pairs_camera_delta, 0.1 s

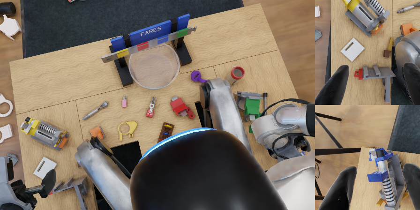R 353 123 624, 67 41 61, -73 49 48, 54. L -291 178 572, -6 -30 95, 97 -25 -1, 71. Camera 942, 0 -22 -97

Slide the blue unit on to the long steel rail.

R: position x=-12 y=-5 z=+11 rotation rx=-1.0 ry=-5.6 rz=-8.3 grip=-1 | L: rotation rx=+0.1 ry=+0.0 rz=+0.1 grip=-1
